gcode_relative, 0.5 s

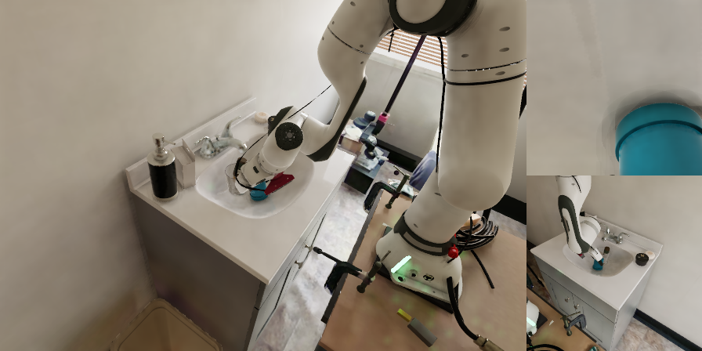R 481 -15 -27, 32 -29 -90, 36 92 -17, 61. Camera 177 622 642, 31 -68 -66, -85 -51 13

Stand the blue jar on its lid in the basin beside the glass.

G91 G1 X0.0 Y0.4 Z0.0 A0.0 B0.0 C0.0 S75.0
